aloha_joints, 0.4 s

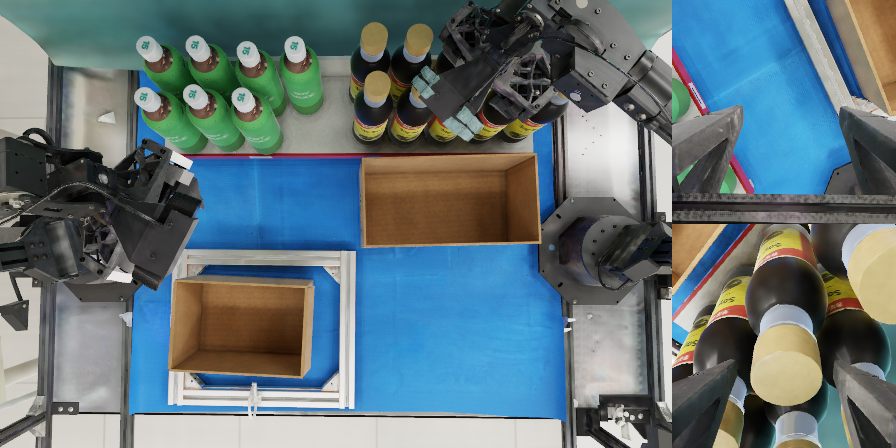R joints -39 2 -6 0 94 -82, 230 -182 281, 0 0 -100, 73 69 0, 54. L joints 17 -27 13 -14 89 43, 32 204 336, -15 -31 -94, -90 45 0, 53. Camera 3 2 870, 6 2 -100, 0 -100 -2
[0.303, -0.469, 0.226, -0.245, 1.549, 0.744, 0.88, -0.673, 0.031, -0.108, 0.002, 1.647, -1.435, 0.90]

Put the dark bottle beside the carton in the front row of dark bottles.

[0.303, -0.469, 0.226, -0.245, 1.549, 0.744, 0.89, -0.667, 0.066, -0.339, 0.000, 1.840, -1.434, 0.90]
